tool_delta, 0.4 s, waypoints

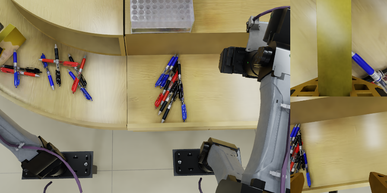R 262 614 284, 5 90 42, 99 0 -11, 74. L -481 778 407, 27 91 33, 82 -3 -57, 19. Camera 837, 1 95 30, 100 -1 0

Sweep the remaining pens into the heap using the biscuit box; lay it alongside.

R500500500500500500501 L507552501510500485481
